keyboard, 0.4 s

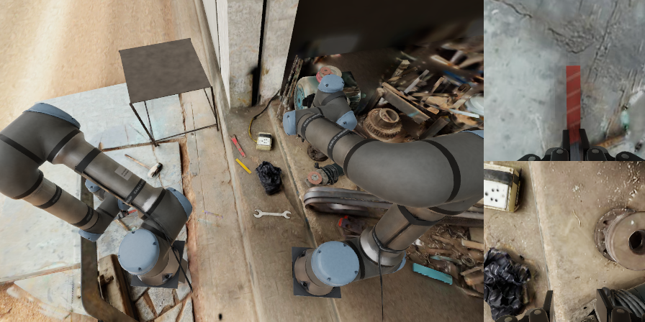R 300 883 624, 0 100 0, 100 0 7, 45. L -558 1215 401, 2 100 -8, 44 -8 -89, 12. Camera 1073, 1 87 50, 100 -2 0

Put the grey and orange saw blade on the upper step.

R> x1 L> d84 r49 w23 k12 e29 l1 x12
